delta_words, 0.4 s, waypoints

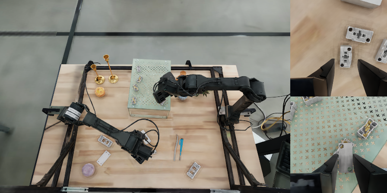R 95 825 427, -35 80 48, 82 2 57, 20. L -79 980 139, -2 100 3, 74 3 -67, 31. Camera 1022, -1 91 42, 100 1 0

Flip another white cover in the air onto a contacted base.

R down 1 away 9 tipnear 2 cw 7 tipleft 2 close 20 L left 1 down 1 near 1 tipnear 1 tipleft 1 close 1
